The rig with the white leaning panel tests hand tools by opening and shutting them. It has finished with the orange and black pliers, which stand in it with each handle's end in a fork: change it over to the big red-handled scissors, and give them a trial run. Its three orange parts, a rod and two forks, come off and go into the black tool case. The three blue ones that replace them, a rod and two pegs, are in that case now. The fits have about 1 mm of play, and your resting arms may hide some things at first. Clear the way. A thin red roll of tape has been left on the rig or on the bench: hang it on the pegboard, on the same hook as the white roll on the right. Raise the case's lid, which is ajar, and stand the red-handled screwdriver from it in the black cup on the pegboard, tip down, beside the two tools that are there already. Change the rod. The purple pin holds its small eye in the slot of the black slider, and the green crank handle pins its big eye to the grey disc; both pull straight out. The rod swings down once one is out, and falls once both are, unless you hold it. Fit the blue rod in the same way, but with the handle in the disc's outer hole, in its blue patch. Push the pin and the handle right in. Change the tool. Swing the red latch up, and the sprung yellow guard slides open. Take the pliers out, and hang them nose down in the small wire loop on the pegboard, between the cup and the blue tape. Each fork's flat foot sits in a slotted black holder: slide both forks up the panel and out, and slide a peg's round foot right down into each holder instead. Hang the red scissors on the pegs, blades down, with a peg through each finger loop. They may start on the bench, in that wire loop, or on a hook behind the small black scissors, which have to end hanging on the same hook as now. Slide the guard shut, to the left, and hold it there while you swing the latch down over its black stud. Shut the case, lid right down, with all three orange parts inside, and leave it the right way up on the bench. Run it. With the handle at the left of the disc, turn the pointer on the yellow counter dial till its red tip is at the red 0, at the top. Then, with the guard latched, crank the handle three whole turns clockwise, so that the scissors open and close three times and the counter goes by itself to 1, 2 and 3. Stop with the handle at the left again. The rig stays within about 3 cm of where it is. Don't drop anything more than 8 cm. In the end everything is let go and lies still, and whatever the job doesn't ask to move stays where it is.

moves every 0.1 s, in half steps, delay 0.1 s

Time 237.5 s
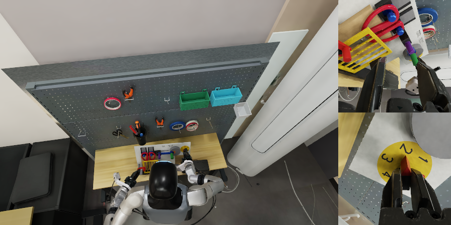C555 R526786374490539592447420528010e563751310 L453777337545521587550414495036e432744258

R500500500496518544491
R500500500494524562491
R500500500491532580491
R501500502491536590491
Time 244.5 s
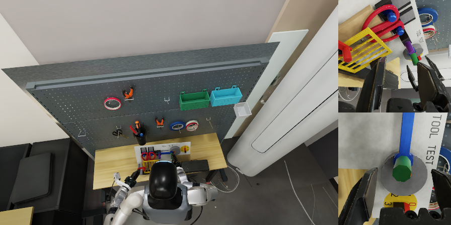C555 R504783361470536588495407537060e556760302 L453777337545521587550414495036e432744258

R491510508
R494506502
R495502496
R495500496
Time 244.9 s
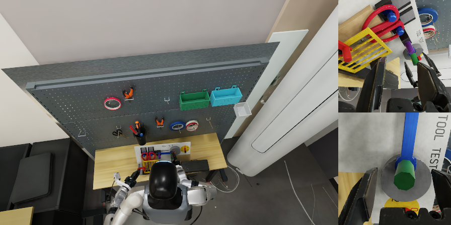C555 R503784364471537588495407537060e554760303 L453777337545521587550414495036e432744258

R494500494
R492500496
R492500496
R492500496
R495500496
R495502496
R495500496
R495502496
R495502496
R497498499499500503460
R498496504499500503460
R498496504499500503462
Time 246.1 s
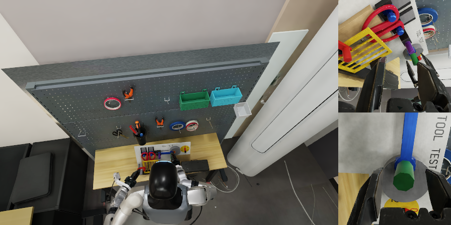C555 R503784364471537588495407537037e554760303 L453777337545521587550414495036e432744258

R496498501498498501481
R496500498498498501490
R496500498500498500491
R491492501500498500491
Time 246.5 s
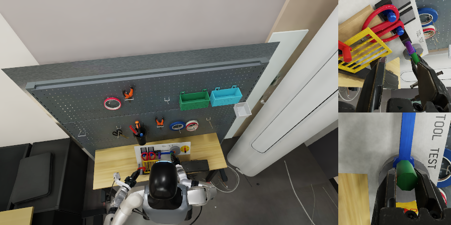C555 R503784364471537588496407538019e554760304 L453777337545521587550414495036e432744258

R486484504
R489470509
R494456516
R509448521507498503490
